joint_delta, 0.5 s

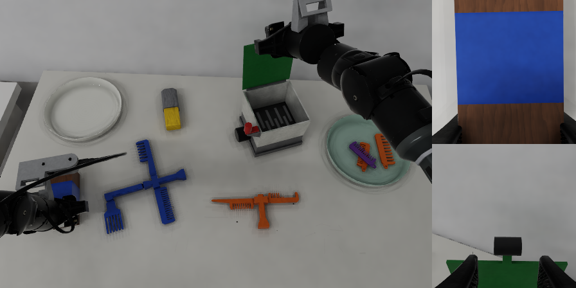R joints 20 118 -108 -2 26 0, 570 -49 268, 79 30 -53, 36 -93 0, 41. L joints 3 89 -36 6 22 -16, 285 354 33, 29 8 -96, 27 -96 0, 52. Camera 89 31 688, 50 4 -86, 7 -100 0

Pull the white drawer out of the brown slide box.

R520462540593567309501 L505446472463581580460
